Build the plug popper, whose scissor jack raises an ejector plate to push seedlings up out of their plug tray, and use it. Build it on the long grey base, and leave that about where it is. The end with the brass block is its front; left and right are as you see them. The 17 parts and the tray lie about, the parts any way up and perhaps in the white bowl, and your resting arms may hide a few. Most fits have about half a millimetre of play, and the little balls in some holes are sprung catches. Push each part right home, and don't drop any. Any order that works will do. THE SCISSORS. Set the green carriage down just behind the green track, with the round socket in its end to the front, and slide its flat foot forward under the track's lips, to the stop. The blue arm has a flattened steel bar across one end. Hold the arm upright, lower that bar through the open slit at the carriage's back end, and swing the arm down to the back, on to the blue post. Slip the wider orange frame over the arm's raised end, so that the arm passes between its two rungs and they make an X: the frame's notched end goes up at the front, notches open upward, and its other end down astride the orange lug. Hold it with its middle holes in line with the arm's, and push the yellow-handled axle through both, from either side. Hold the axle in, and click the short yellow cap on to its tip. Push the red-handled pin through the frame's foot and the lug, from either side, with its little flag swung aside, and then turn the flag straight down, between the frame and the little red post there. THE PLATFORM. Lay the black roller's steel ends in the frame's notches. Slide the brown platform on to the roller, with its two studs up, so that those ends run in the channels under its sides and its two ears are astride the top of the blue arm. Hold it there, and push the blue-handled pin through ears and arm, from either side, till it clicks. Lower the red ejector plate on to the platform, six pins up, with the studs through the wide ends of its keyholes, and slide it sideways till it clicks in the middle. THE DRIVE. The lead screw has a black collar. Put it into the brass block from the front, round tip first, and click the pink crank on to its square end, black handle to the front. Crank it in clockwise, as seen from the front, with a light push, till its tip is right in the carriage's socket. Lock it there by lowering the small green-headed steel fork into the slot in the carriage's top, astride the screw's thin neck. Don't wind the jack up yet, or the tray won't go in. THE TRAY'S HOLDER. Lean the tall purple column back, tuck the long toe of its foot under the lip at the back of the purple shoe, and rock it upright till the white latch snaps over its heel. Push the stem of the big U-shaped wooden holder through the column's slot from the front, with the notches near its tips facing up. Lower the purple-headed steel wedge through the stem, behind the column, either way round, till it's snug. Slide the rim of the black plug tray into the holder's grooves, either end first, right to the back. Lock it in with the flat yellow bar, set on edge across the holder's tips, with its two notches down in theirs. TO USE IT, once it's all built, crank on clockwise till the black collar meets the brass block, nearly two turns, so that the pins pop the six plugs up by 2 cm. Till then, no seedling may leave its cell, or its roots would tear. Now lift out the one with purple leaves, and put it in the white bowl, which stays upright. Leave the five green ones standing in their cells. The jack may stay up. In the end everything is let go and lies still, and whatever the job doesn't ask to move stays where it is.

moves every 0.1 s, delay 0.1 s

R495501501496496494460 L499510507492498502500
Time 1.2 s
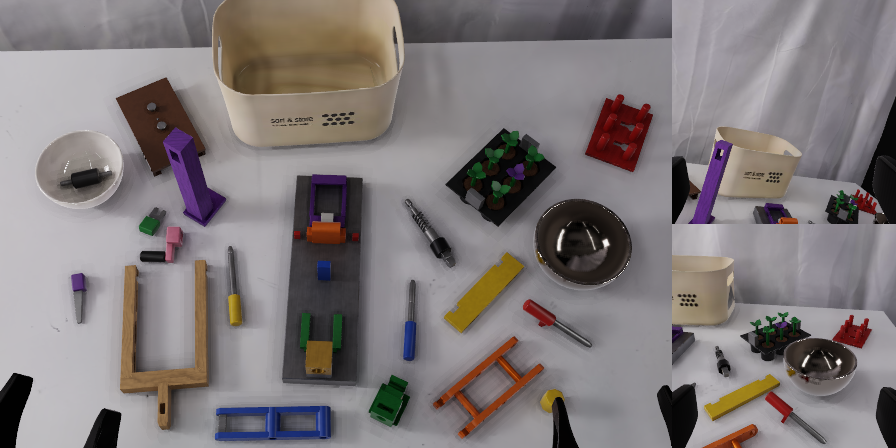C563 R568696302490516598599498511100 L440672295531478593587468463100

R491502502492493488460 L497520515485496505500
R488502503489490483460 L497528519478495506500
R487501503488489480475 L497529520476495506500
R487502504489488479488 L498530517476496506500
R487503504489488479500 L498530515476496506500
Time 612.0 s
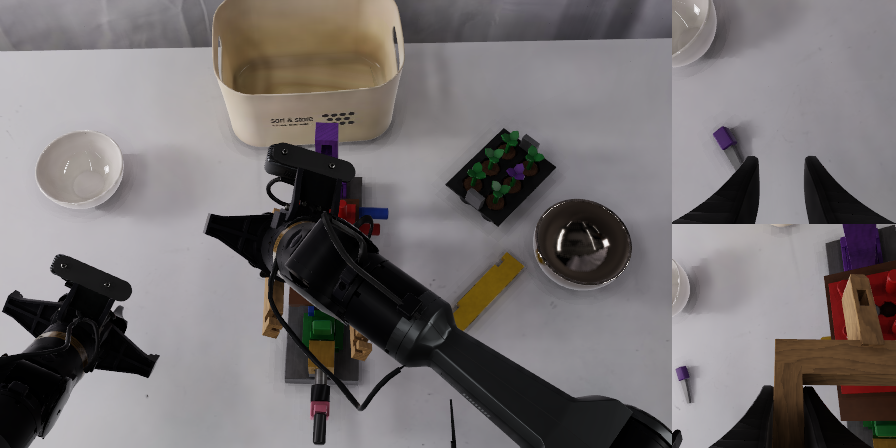C563 R483691342476583549594534489014 L432715332501577563591526467024

R501512515517501481490 L478520506482481495500
R501512514517501482490 L479519506482481494500
R501512514517500482490 L479519505482481494500
R501510509512500487490 L486514501487488496500
R501510508511499488490 L487514500488489496500
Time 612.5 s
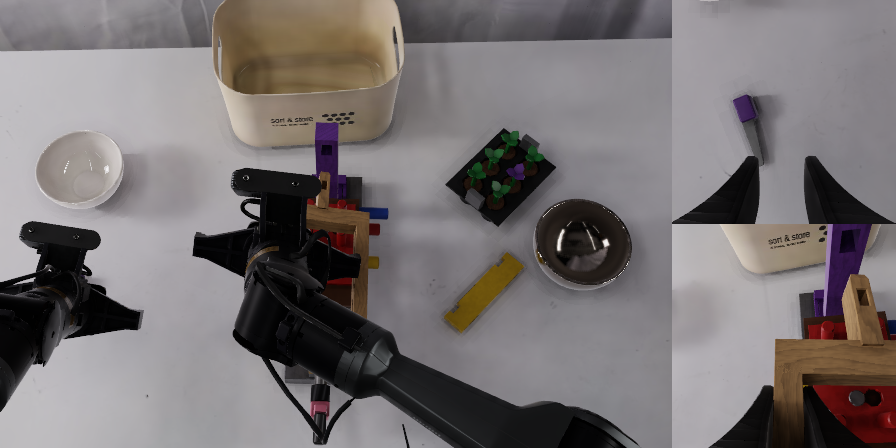C563 R484695347495574567599512494014 L424720337494589546599512489024

R501509508511499488490 L488513500489489495500
R500509508511499488490 L488513501488489495500
R499508506508499491490 L492510498491492497500
R499505503504499495490 L493509496492494498500
R498503501502499498490 L494509496492494497500
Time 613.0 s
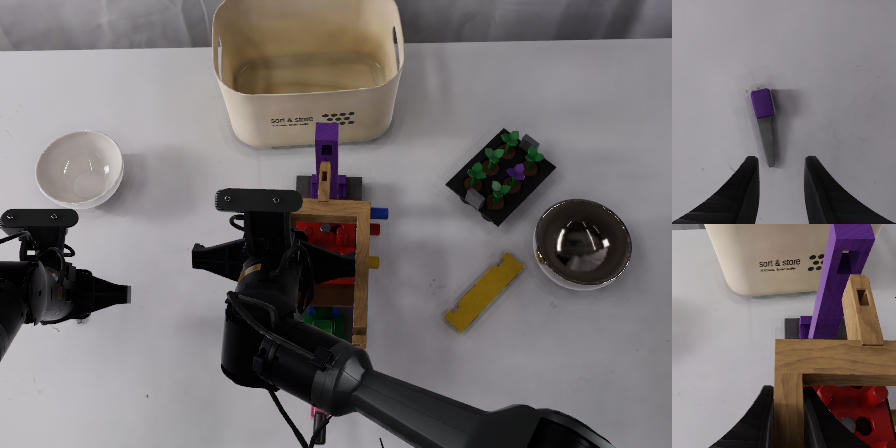C563 R484698349503565576600500496014 L420723339494593537600505502024

R498502501 L493509497492494497500
R498502501 L493509497492493497500
R498502501 L493509497492494497500
R498502501 L494508497492494497500
R498502501 L496506495493496498500
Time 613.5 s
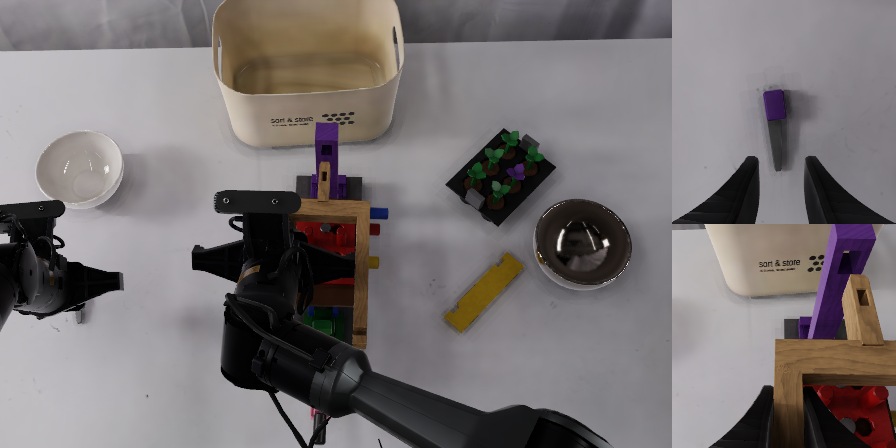C563 R484698349503565576600499496014 L418725341496595531599501510024

R498502501 L498505494495498499500
R498502501 L499505493496500500500
R498502501 L499504493496500500500
R498502500 L500504493496500500500
R498501500 L499504493496500500500
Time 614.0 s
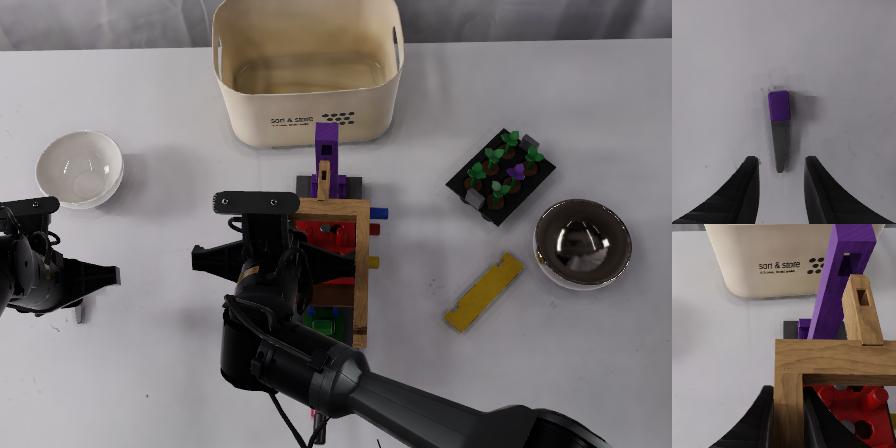C563 R484699350504564577600498497014 L417725341496596529599500513024

L499505493496500500500
L500504493496500500500
L500504493496501501500
L500504494496501501500
L500504494497501500500
L500504493497501500500
L500504493496501501500
L499504493496500501500
L499504493496501501500
R500500504 L499504493497501501500
R501499508 L499504493497501501500
R501499510 L499504493497501501500
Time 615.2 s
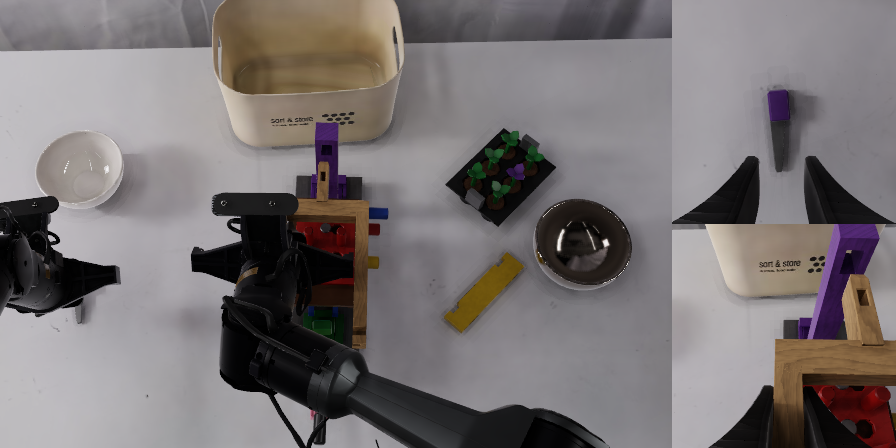C563 R484699350504564577600498497014 L417725341497596529599499514024

R502498512 L499504493496501501500
R502498512 L499504493497501501500
R501498511 L499504494497501501500
R501499510 L499504494497501501500
R500499506 L499504494497501501500
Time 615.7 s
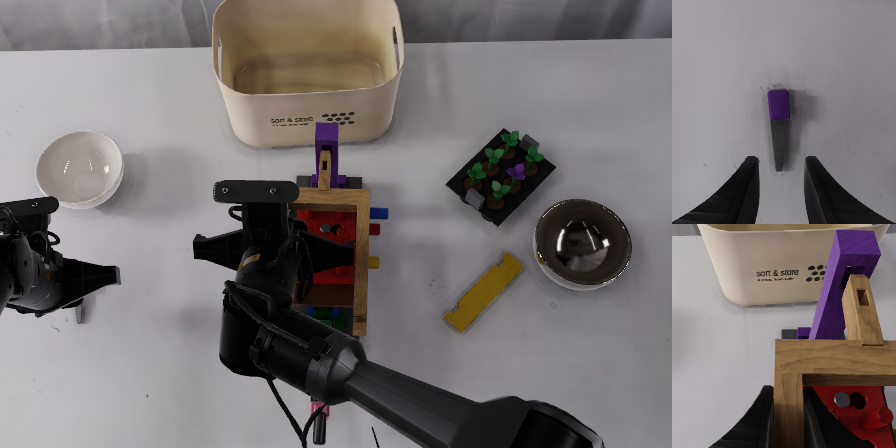C563 R485699354505564577600497496014 L417726341497596529599499514024

R500499504 L500504494497501501500
R500500502 L500504494497501501500
L500504495497501500500
L500504495
L500504495
L500503495
L500503495
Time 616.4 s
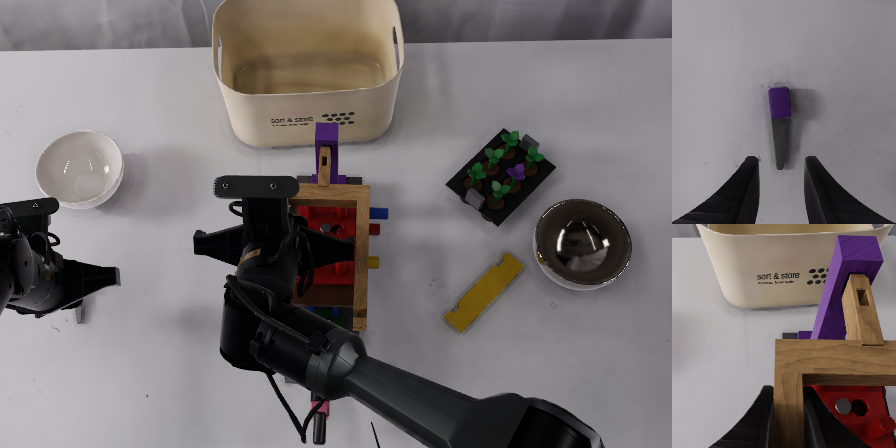C563 R485699355505564577600497496014 L417726340497596528599499514024

L500503495
L500503495
L500503495
L500502496
L499502497
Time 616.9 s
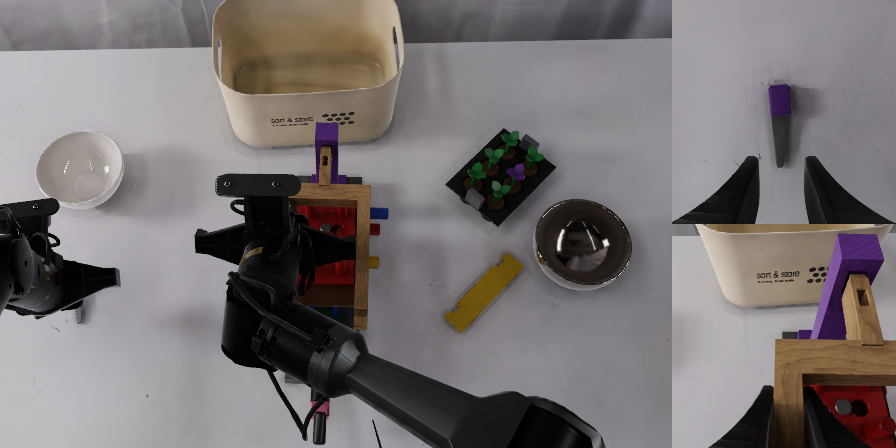C563 R485699355504564577600498496014 L417726340497596527599499514024

L499502498
L500502499
hold
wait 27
R500499504
R500499507
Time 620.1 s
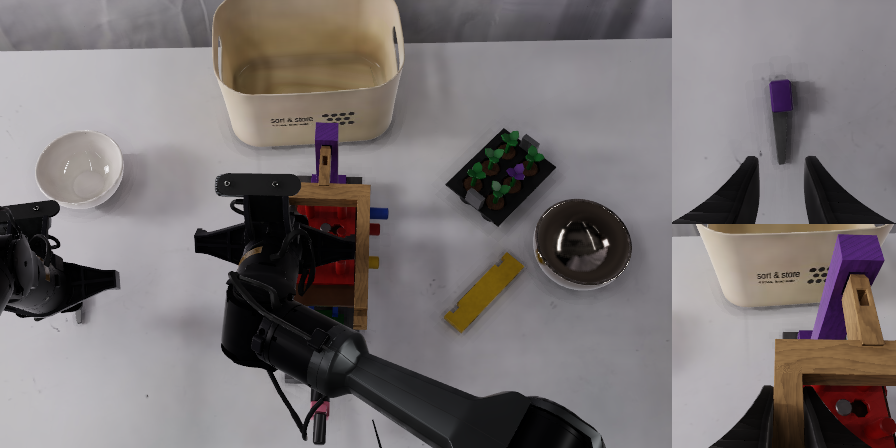C563 R485699355504564577600498496014 L417726339497597526599500513024

R501500508
R501503509
R502504512
R503504514
R503504514501499497490
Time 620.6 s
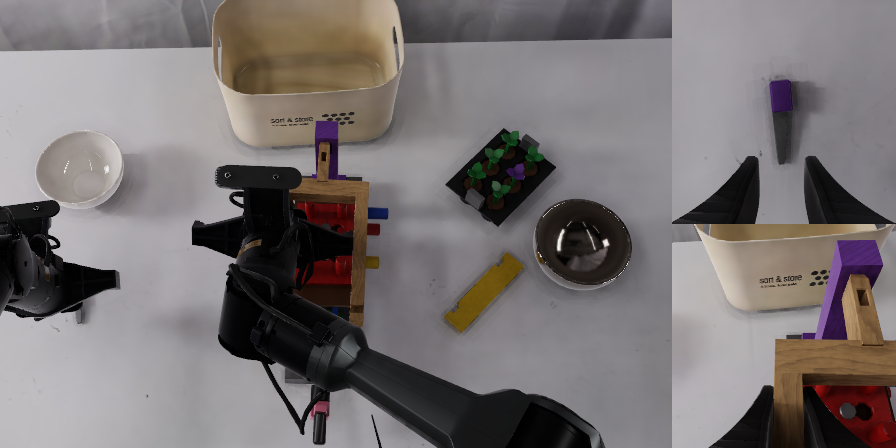C563 R484698356503565576600501495014 L417726339497597526599500513024

R503505513501498497490
R504505513501498497490
R504505513501498497490
R504505513501498497490
R504505513501498497490
R504505513501498496490
R504505513501498496490
R504505513501498496490
R504505513502498497490
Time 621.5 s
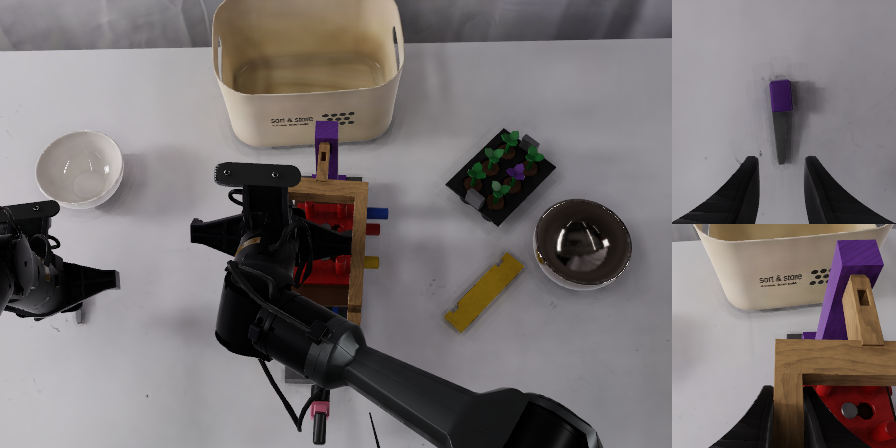C563 R484697356504566575600501494014 L417726339497597526599500513024

R504505513502498497490
R504505513502498497490
R504505513502498497490
R504505510502498497490
R503506507501498497490
R503506504501498497490
R503506501501498497490
R503505500501498497490
R502505500501498498490
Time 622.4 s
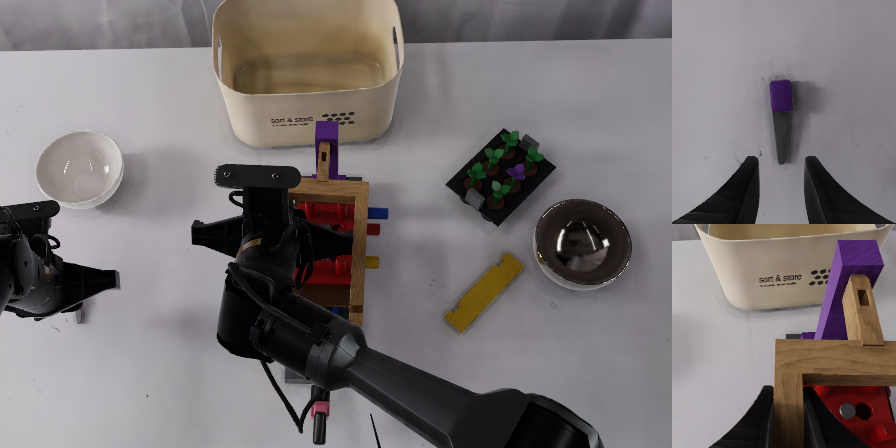C563 R484698356504565576600500495014 L417726339497597526599500513024

R502504501
R502504501
R502502501
R501501501
hold
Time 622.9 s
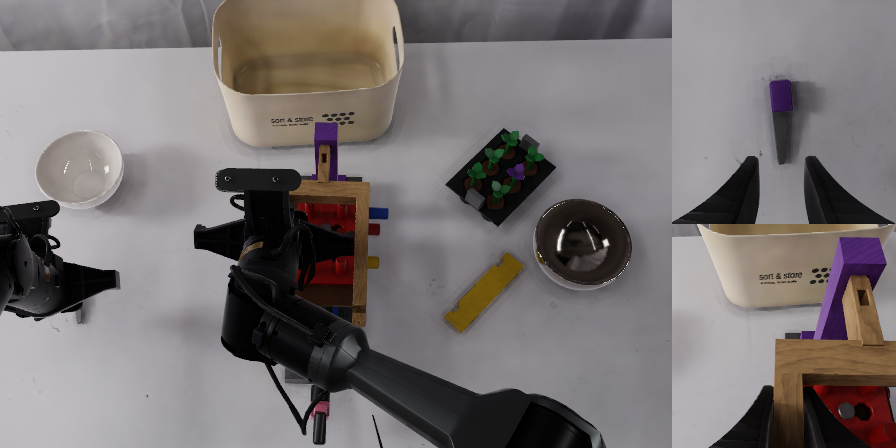C563 R484699356503565576600499497014 L417726339497597526599500513024

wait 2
R502501500
R504501499
R503501500
R502499502
R501499503
R501499504
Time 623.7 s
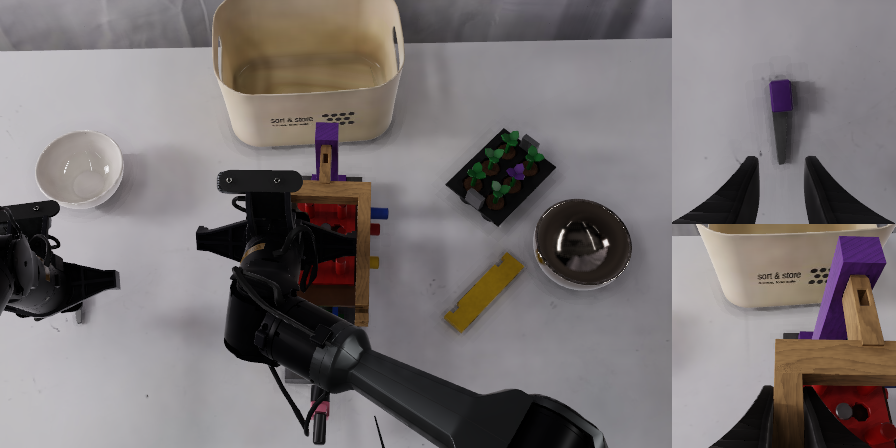C563 R485699356503565576600498497014 L417726339497597526599500513024

R501499505
R501499505
R500500504
R500500503
R500500503
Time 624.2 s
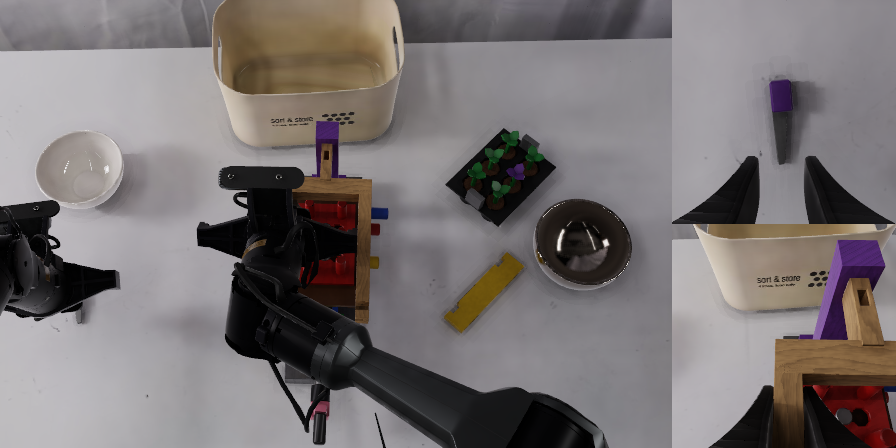C563 R485699356503564576600499497014 L417726339497597526599500513024

R501500503
R501500502
R501500502
R501500502
R500500502
R500500502
R501500502
R501500502
R501500502
R501500502
R501501503
R501501504500499499490
R501501505
R500501506
R500500507
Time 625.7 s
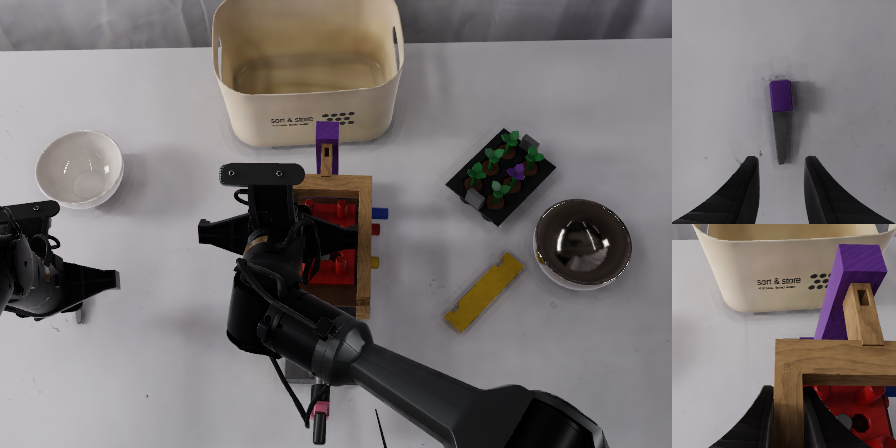C563 R485699358503564577600498498014 L417726339497597526599500513024

R500500507
R500500505
R500500502
hold
hold
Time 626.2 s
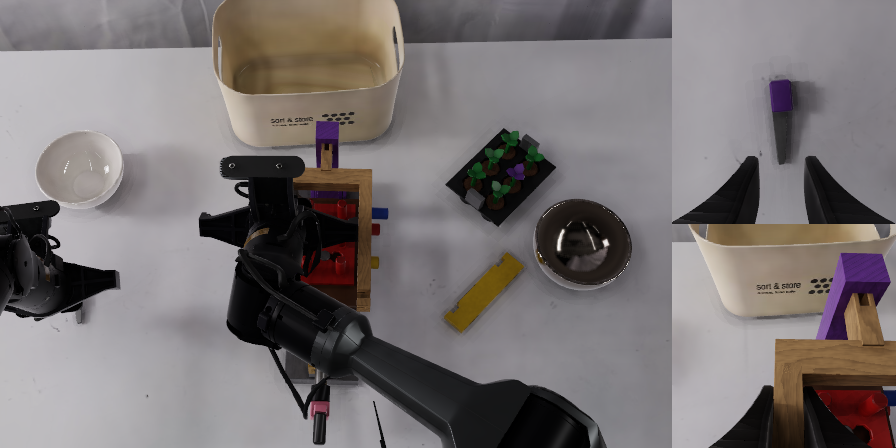C563 R485699360503564576600498498014 L417726339497597526599500513024

hold
R500499506
R500499512
R501499516
R501499516
R501499513
R501499511
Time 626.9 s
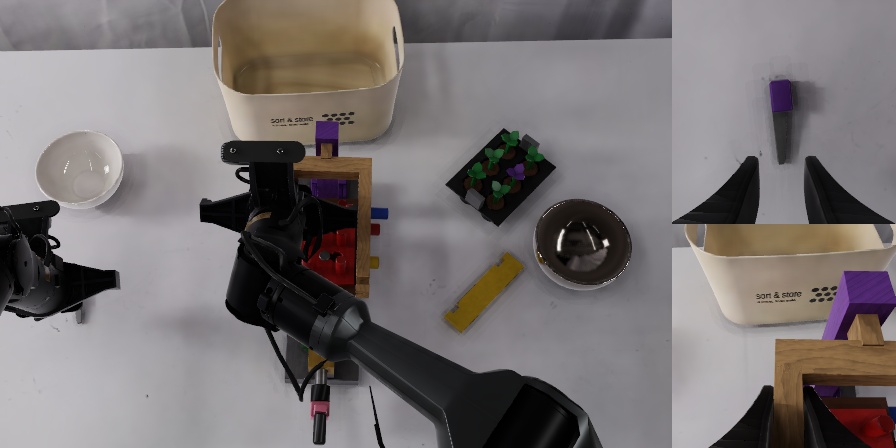C563 R485699364503565576600498497014 L417726339497597526599500513024

R500499509501499500490
R500499510
R500499510
R500499508
R500499506
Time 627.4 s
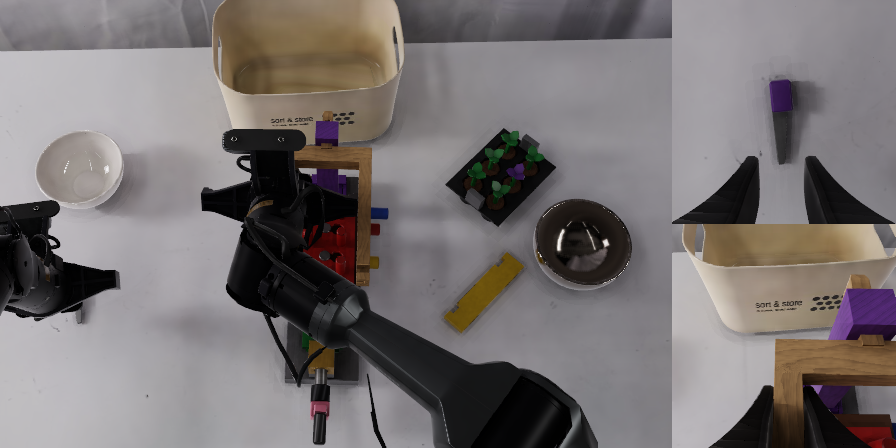C563 R485699367503565576600498497014 L417726339497597526599500513024

R500499504
R500499505
R500500504
R500499504
R500500503
R500499501500499500490
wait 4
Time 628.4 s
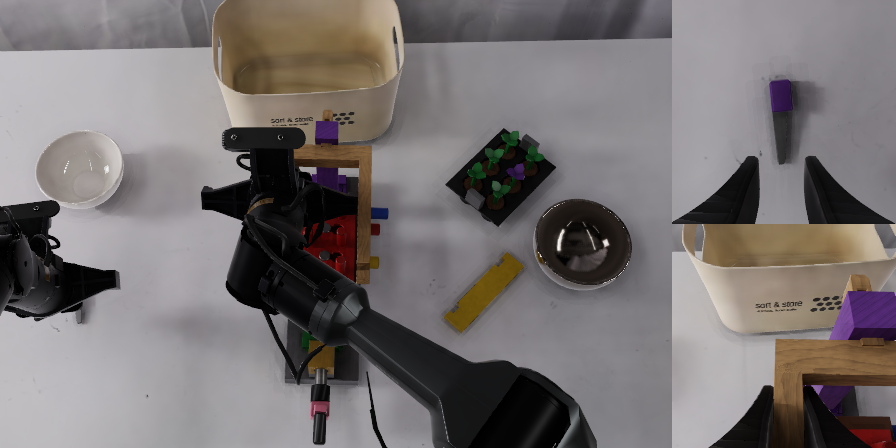C563 R485699367503565576600498498014 L417726339497597526599500513024

R500499501500499501518
R500499501500499501518
R500500501500500501515
R503501499
R504501499
R504501499
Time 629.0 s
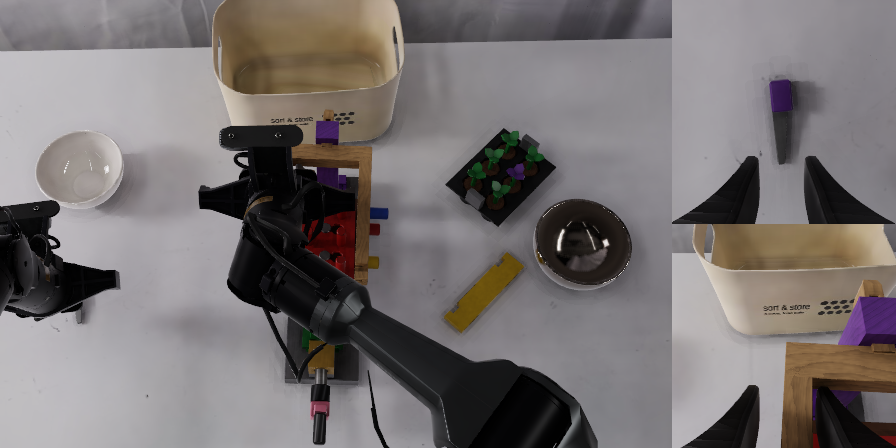C563 R484699368500565576600499500030 L417726339497597526599500513024

R504501499
R504501499
R504501499
R504501499
R504501499
R503501499
R503500499
R502500499
R502501499
R503501499
R502501499
R502501499
R502501499
R502501499
R502501499
R502501499
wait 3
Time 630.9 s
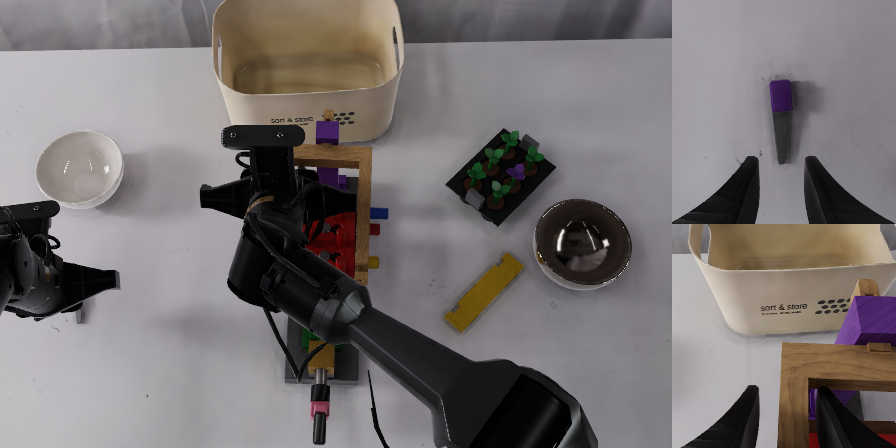C563 R485699368501565576600499499030 L417726339497597526599500513024

R500496496 L499512501497499500500
R500492493 L499521503495498500500
R500490492 L499525504495498500500
R497491491 L499521507496498500500
R495495492 L499511509
R493496490 L499508510
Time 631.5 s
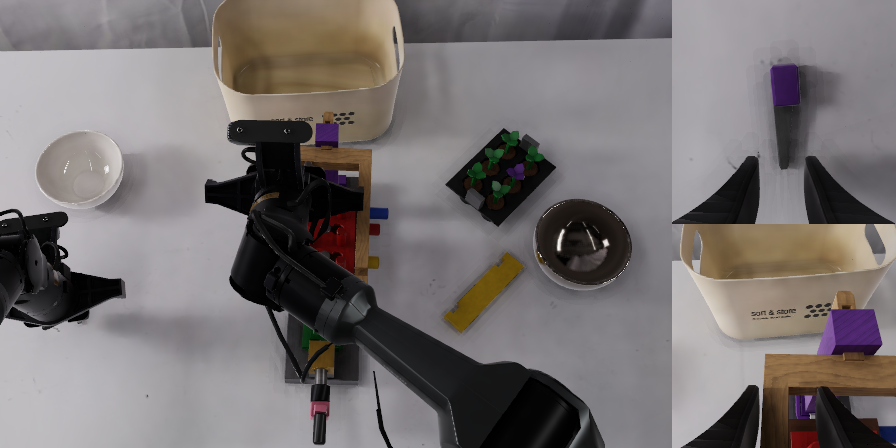C563 R487695367503564576600499496030 L417735338498599517599500515024

R492496489499497499500 L499506509
R491495489499497499500 L499507509502499500500
R491496489499497500500 L500507509
R490496489499497500500 L500506508
R490496489499497500500 L499505509
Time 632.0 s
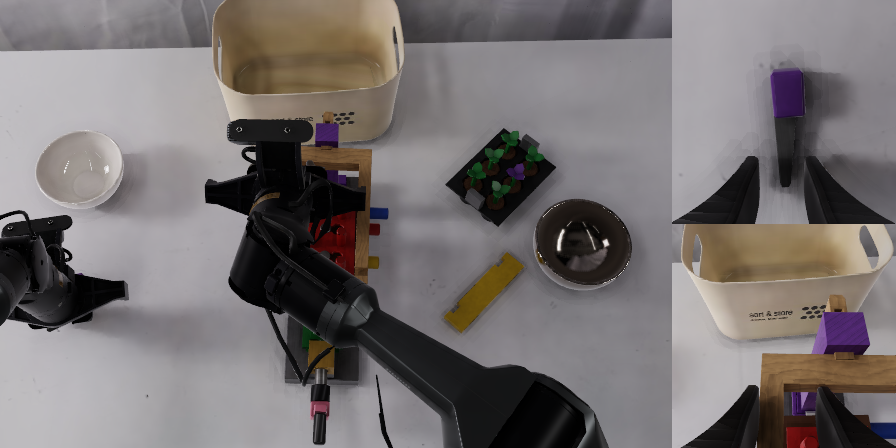C563 R487693366504564577600499496030 L416740339498599515599500516024

R491496489499497500500 L499505509
R491497490499497500500 L500503509
R491499492 L500501507
R491501493 L500500507
R490502493 L500500507
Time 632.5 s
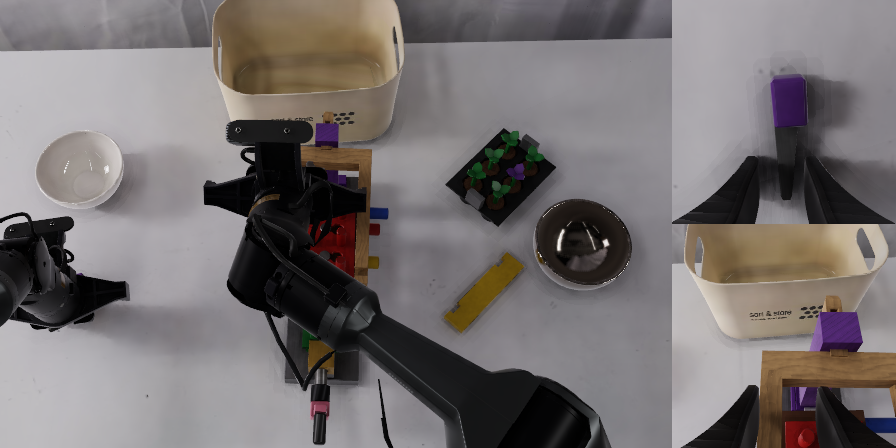C563 R487691364504564577600498496030 L416741339498599516599500516024

R490502493 L500500507
R490502493 L500500507
R490502494 L500500507
R491502494 L500500506
R491502494 L500500504
R490502494
R491502494
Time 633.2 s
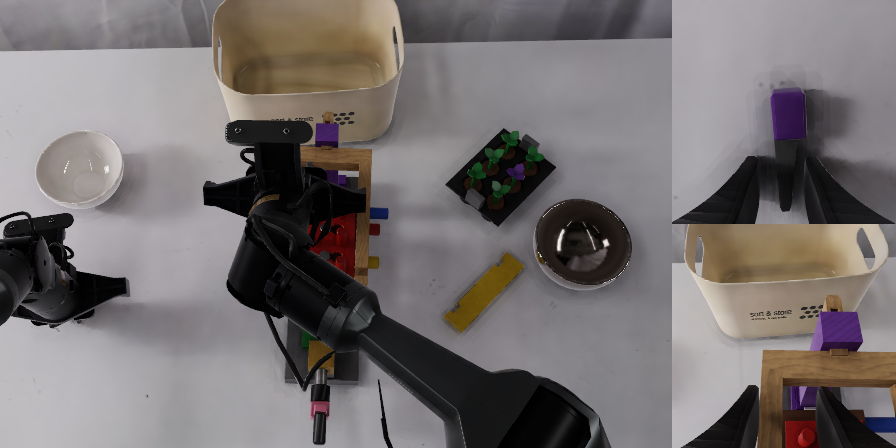C563 R487691364504564577600498496030 L416741341497598518599500516024

R491502494
R491502494
R491502494
R490502494
R491502494 L500500499499500500477
R491502494 L500500499499500500477
R491502494 L500500499499500500490
R491502494 L500500498499500500493
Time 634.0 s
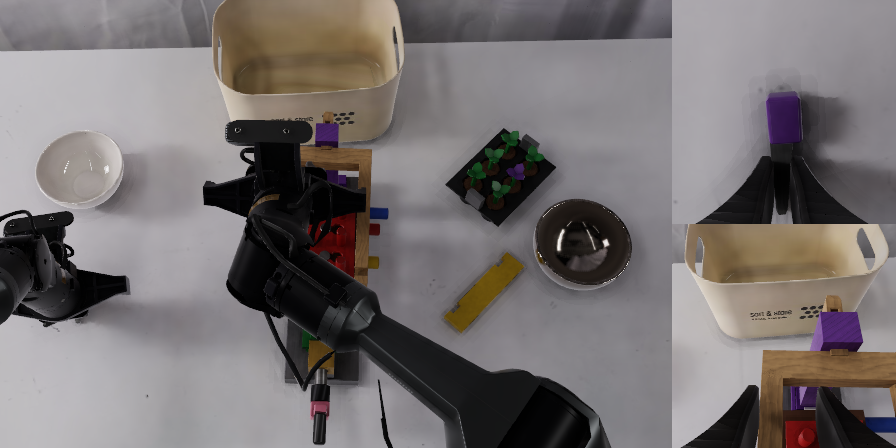C563 R487691364504564577600498496030 L416741342497598518599500516009

R491502494 L500500498499500500493
R492502495 L500500497499500500493
R494501496 L500500497
R496501498 L500500497
L500500497
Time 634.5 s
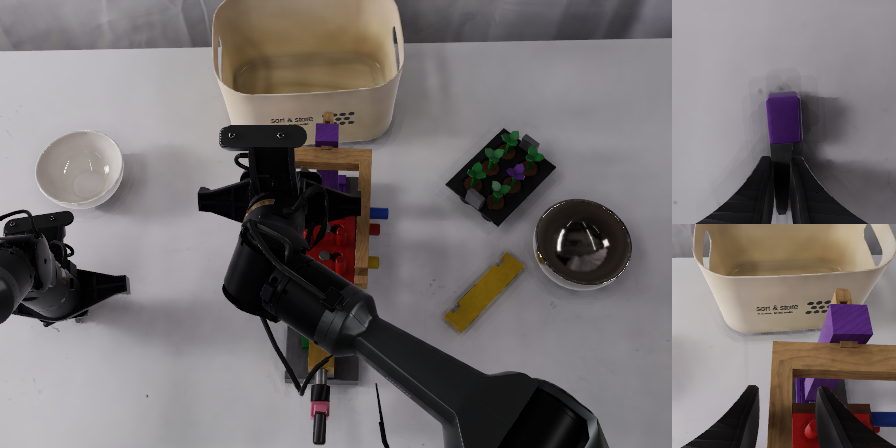C563 R485691363503565576600498498031 L416741342497598518599500516009

L500500498
L500500498
L500500498
L500500498
L500500498
L500500498
L500500498
L500500498
R500499496497502507500 L504488497500504502493
R500498491493505514500 L507475496501509504493
R500496487490507520500 L511471495503515507493
R501496486488508522500 L512471496505519509493
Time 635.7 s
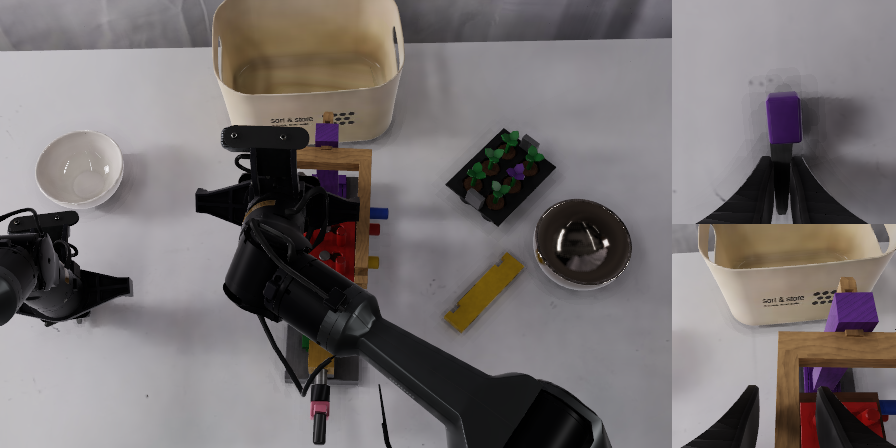C563 R485691361499568573600505496031 L418738341496598517599502512009

R501496485488509522500 L513476495506522510493
R501497485488509521500 L514479494505523510493
R500498484487509521500 L514479494505524511493
R500497484487509521500 L514478495506524511493
R500497484487509521500 L514478495507524511493
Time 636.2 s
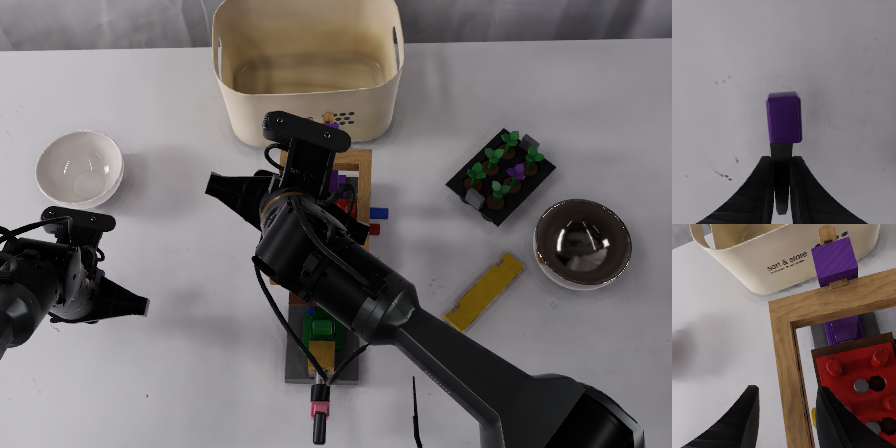C563 R485689355487578561593531480031 L424730338490597524597515483009

R500496485487510520500 L514478495507523510493
R500496485486510520500 L515478497508523510493
R500496484486510520500 L515478497508524510493
R500497484485510520500 L516478497508524510493
R499497484485510519500 L516478497508524510493
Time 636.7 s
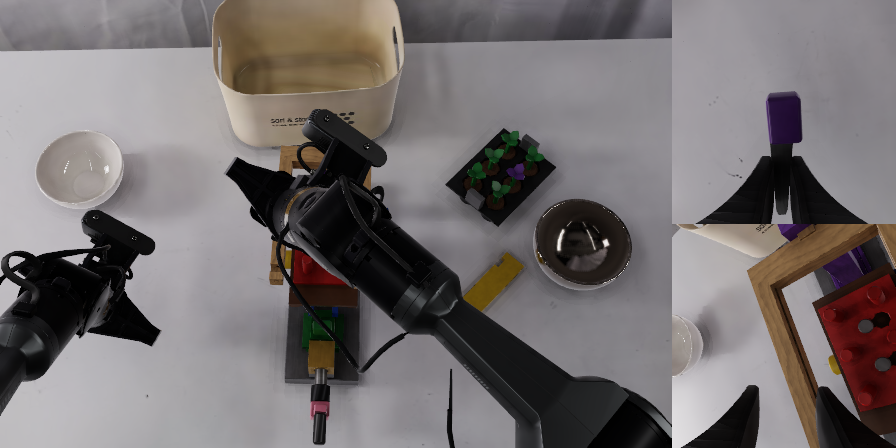C563 R486688349473584548578548461031 L430722336485593534585530456009

R499496484485510519500 L516477497509524510493
R499496484485511519500 L516477497509524510493
R499496485485511519500 L517477497509523509493
R499495485484511519500 L517478497509523509493
R499495485484511518500 L518478497509523510493
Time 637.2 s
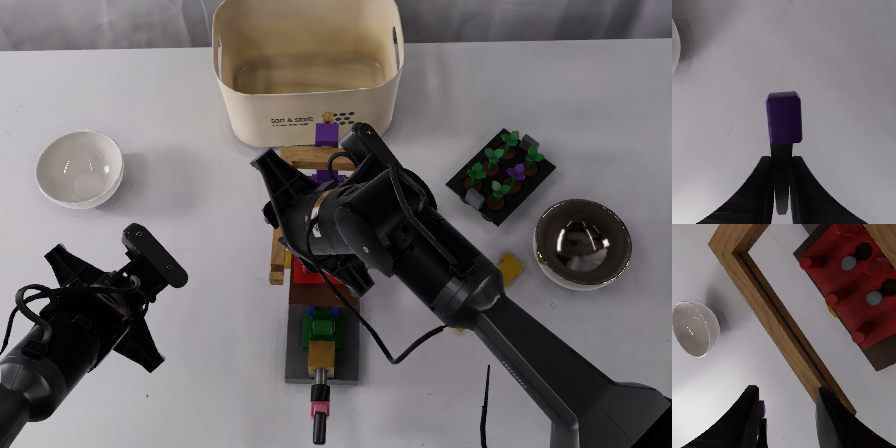C563 R486686343458584535559554440031 L436715334485588546562544436009

R499495484484511518500 L518477496510523510493
R499495484483511517500 L518477496510523510493
R499495485483511517500 L518477496510523510493
R499495485483512517500 L518477496510523510493
R500495485482512517500 L518477495511523510493
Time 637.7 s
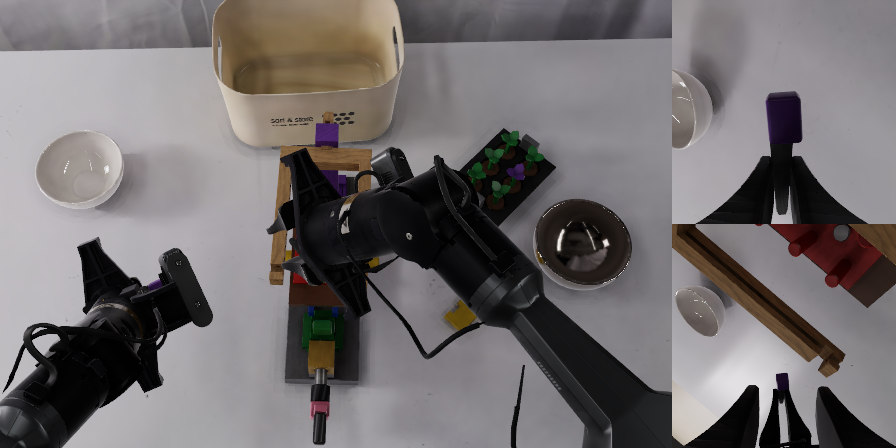C563 R487684337445580523537548421031 L443707332489580558533559426009

R499495485482512517500 L519477495511523510493
R499494486482512517500 L519477494511523510493
R499494486482512516500 L520476494511522510493
R499494486482512516500 L520476494512522510493
R499494486481512516500 L520476494512522510493
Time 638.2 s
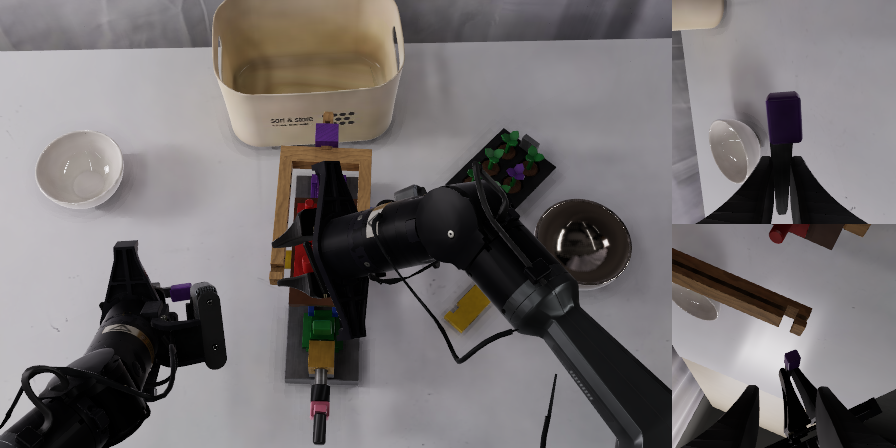C563 R487682331432572514515533407031 L450699330496571570502570429009

R499494486481512516500 L520476494512522510493
R499494486481512516500 L520476493513521510493
R500494486481512515500 L521476493513521510493
R500494487480512515500 L521476492513521511493
R500494487480512515500 L521475492513521511493
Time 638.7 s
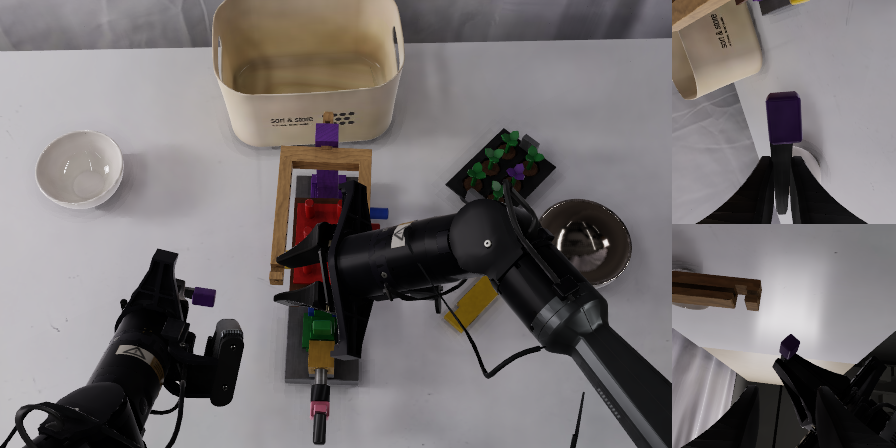C563 R487680325421561509496509401031 L458691328507561579473578443009

R499494487480512515500 L521475492514520511493
R499494487480512515500 L521475492514520511493
R500494488481511514500 L520476492514519510493
R500494490482509513500 L517479492513516509493
R500495491485508511500 L515482493511514508493
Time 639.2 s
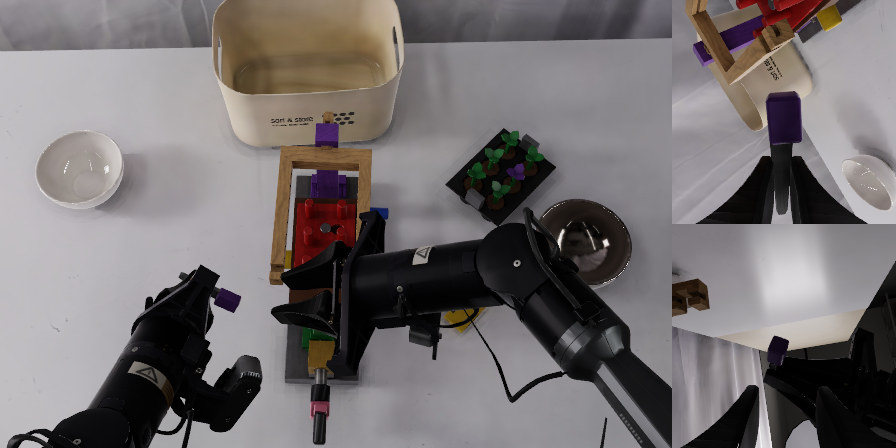C563 R487678320413548508482483403031 L466682326520549585449579466009

R500497494489506507500 L509488495507509505493
R500498496494503504500 L508489495506508504493
R500499499496502502500 L507490495506507503493
R500500499497501502500 L508489495506507503493
R500500499497501502500 L507489496506507504493
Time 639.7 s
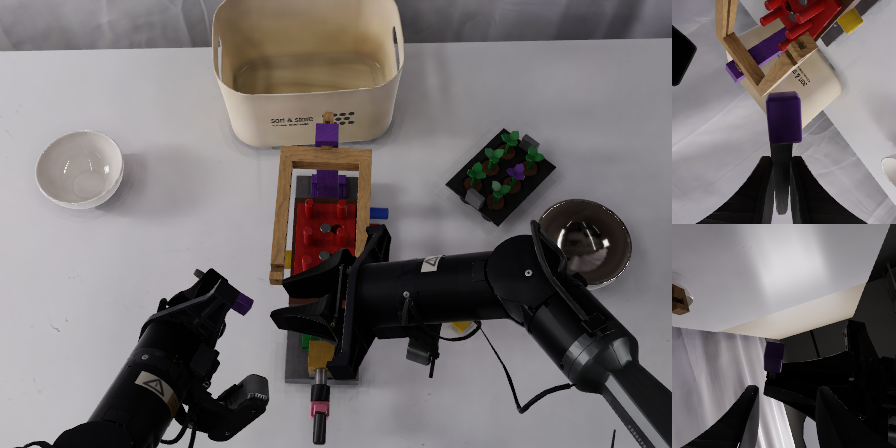C563 R487677318410543508478473406031 L470678325526544586440577479009

R501500499497501501500 L507490496505507504493
L507489496506507503493
L507489496505506502493
L505491497504504501493
L503493498502503500493
